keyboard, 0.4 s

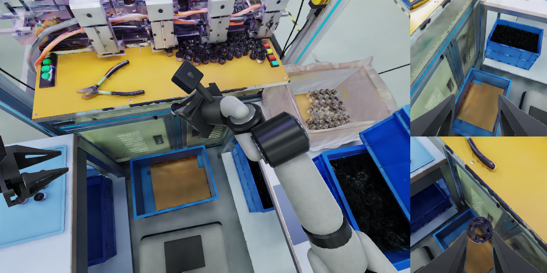R -22 389 231, -70 62 36, 45 0 89, 24. L -283 426 107, 70 53 48, 56 0 -83, 42. Camera 652, 8 92 39, 100 -9 0

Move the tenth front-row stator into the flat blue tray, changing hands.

R> a36 r1 s34 q12 x5 L> d31 r24 w15 e10 x1
